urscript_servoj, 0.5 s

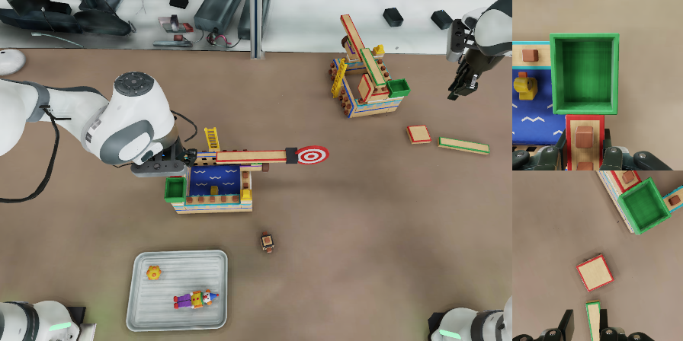R joints -21 17 20 -107 -7 122 -70, 617 -548 222, 0 0 -100, 96 -29 0, 28. L joints -28 11 -9 -135 4 147 137, 417 223 110, 1 0 -100, -6 100 0, 32. Camera 11 -1 904, 45 0 -89, 2 -100 1
servoj([-0.3602, 0.2985, 0.3428, -1.8760, -0.1149, 2.1365, -1.2198]) # right
rq_move(173) # right
servoj([-0.4821, 0.2002, -0.1609, -2.3589, 0.0767, 2.5613, 2.3963]) # left
rq_move(162) # left

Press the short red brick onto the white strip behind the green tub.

rq_move(171) # right
servoj([-0.4827, 0.2122, -0.1617, -2.3602, 0.0777, 2.5698, 2.3926]) # left
rq_move(255) # left
